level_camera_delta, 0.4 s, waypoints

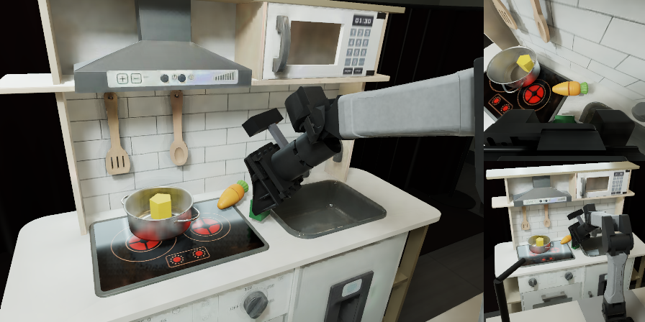R 55 324 537, -61 70 38, 54 1 84, 34. Camera 355, 2 39 92, 100 -5 0

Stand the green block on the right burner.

R453481475502502502466
